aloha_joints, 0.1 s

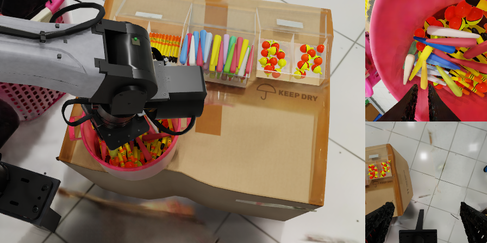R joints -14 78 99 -85 -5 -12, 273 -362 298, 45 -2 -89, -3 -100 1, 94. L joints -63 90 61 -74 -17 -25, 141 144 79, 17 32 -93, -62 -70 -36, 17. Camera -92 -57 720, 38 12 -92, 30 -95 0
[-1.098, 1.575, 1.069, -1.286, -0.300, -0.443, 0.18, -0.251, 1.353, 1.732, -1.485, -0.089, -0.206, 1.00]

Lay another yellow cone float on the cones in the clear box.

[-1.102, 1.567, 1.056, -1.275, -0.303, -0.430, 0.18, -0.251, 1.353, 1.732, -1.485, -0.089, -0.206, 1.00]
